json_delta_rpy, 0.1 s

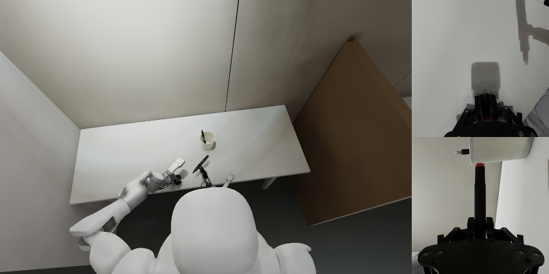R 486 28 93, 93 37 1, 1 0 -100, 15. L 459 163 19, 37 -34 -87, -69 -73 0, 15. Camera 47 24 1247, 48 -3 -88, -8 -100 0

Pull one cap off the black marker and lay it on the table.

{"right": {"grip": 0.00}, "left": {"grip": 0.36}}
